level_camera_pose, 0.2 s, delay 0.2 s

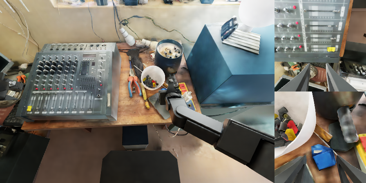R 160 579 330, -1 67 75, 100 -5 6, 56. L -478 422 229, 1 98 20, 2 20 -98, 30. Base. Camera 611, 0 87 50, 100 0 0
R540645333499567575600495506056 L381606307501598520502520402030 B500500500

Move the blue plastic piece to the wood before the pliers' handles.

R541645334496566575599494510057 L381606307501598520502520402031
